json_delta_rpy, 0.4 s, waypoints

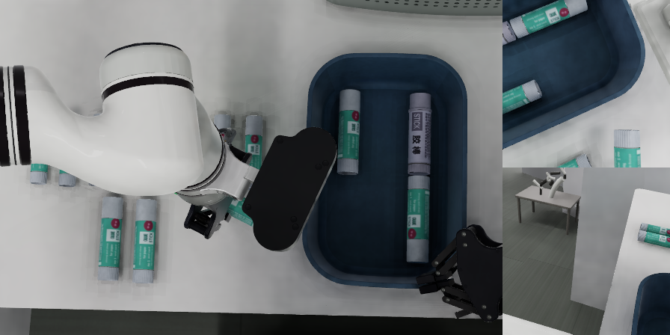R 175 -82 64, -15 81 -57, 95 28 14, 2. L 252 118 93, -3 0 -100, -90 44 3, 22. Camera 140 -2 903, 18 12 -98, 2 -99 -12

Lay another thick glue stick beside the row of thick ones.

{"right": {"position": {"x": 0.1, "y": 0.0, "z": -0.1}, "rotation": {"roll": -0.1, "pitch": 0.0, "yaw": 0.0}, "grip": 0.00}, "left": {"position": {"x": -12.7, "y": 30.2, "z": -20.4}, "rotation": {"roll": -2.1, "pitch": 1.9, "yaw": -26.1}, "grip": 0.00}}
